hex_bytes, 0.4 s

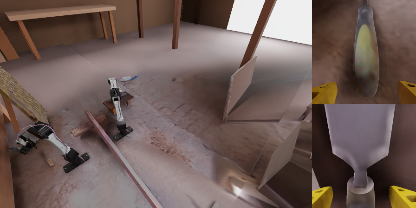R -481 1037 1382, -10 99 1, 70 8 -71, 63. L -1154 1138 770, -74 67 6, 9 1 100, 67. Camera 1176, 0 63 78, 100 0 0

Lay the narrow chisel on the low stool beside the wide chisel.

7E97E36EE8A87EF7F35107FD7EB8FE8057F57FD466
